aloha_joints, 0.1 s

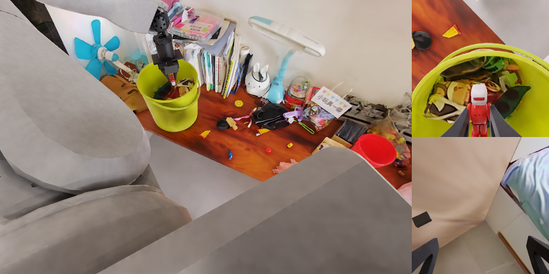R joints -6 -6 3 49 1 -1 -1, 601 -285 -113, 80 -6 -60, 2 -99 13, 89. L joints 46 115 -84 -104 4 -26 53, 228 667 307, -3 -18 -98, -98 18 -1, 20. Torso joints -154. Base. Head 63 59. Camera 77 82 857, 23 46 -86, 89 -46 -1
[0.804, 2.010, -1.474, -1.807, 0.078, -0.455, 0.917, 0.22, -0.099, -0.103, 0.045, 0.852, 0.010, -0.023, -0.020, 0.99, -0.154, 0.000, 0.000, 0.000, 1.092, 1.030]

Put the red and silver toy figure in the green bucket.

[0.804, 2.008, -1.488, -1.728, 0.098, -0.518, 0.917, 0.15, -0.099, -0.103, 0.045, 0.852, 0.010, -0.023, -0.020, 0.99, -0.154, 0.000, 0.000, 0.000, 1.092, 1.031]
